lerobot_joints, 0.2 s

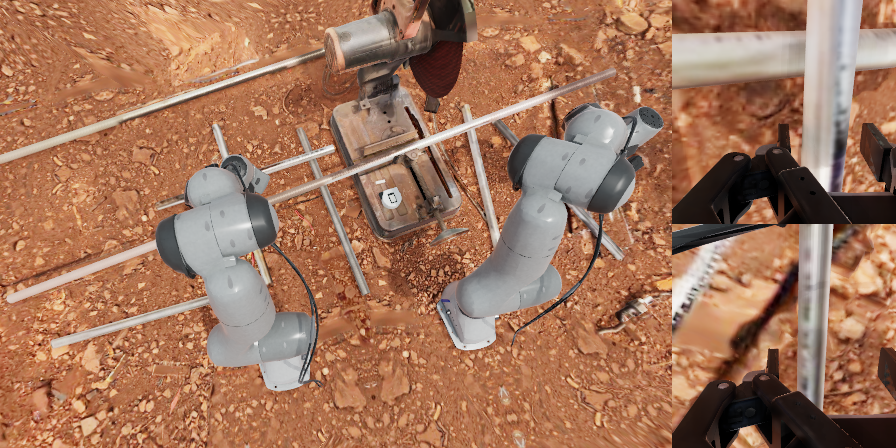R joints 2 26 -56 -124 31 136 -95, 335 -750 107, 0 0 -100, -38 93 0, 68. L joints -3 22 9 -140 23 184 64, 571 337 46, 38 6 -92, 91 15 38, 50. Camera -36 133 1264, 29 -6 -96, -19 -98 0
{"right_j1.pos": 1.7, "right_j2.pos": 26.4, "right_j3.pos": -55.7, "right_j4.pos": -124.4, "right_j5.pos": 30.9, "right_j6.pos": 135.8, "right_j7.pos": -95.4, "right_grip.pos": 77, "left_j1.pos": -3.0, "left_j2.pos": 21.7, "left_j3.pos": 9.3, "left_j4.pos": -139.6, "left_j5.pos": 22.9, "left_j6.pos": 183.8, "left_j7.pos": 63.6, "left_grip.pos": 57}

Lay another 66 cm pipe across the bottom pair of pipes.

{"right_j1.pos": 1.7, "right_j2.pos": 26.4, "right_j3.pos": -55.7, "right_j4.pos": -124.4, "right_j5.pos": 30.9, "right_j6.pos": 135.8, "right_j7.pos": -95.4, "right_grip.pos": 78, "left_j1.pos": -2.8, "left_j2.pos": 21.4, "left_j3.pos": 9.2, "left_j4.pos": -139.9, "left_j5.pos": 22.9, "left_j6.pos": 183.6, "left_j7.pos": 63.7, "left_grip.pos": 57}
